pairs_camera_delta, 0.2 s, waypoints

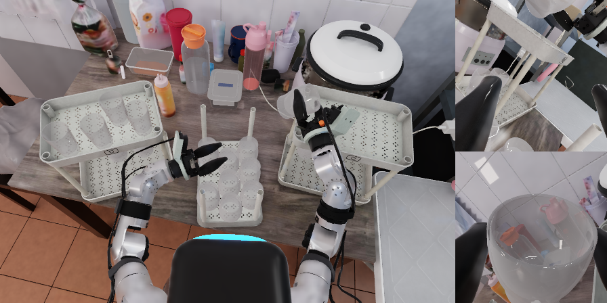R 189 -122 692, -14 -90 41, 75 17 64, 69. L -19 3 748, 94 -34 7, 22 44 -87, 67. Camera 907, 2 -51 -86

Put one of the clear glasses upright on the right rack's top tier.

R: position x=+43 y=-3 z=+4 rotation rx=-5.0 ry=+13.6 rz=+2.2 grip=-14 | L: position x=-15 y=+17 z=+23 rotation rx=+6.1 ry=-11.6 rz=+11.1 grip=-1
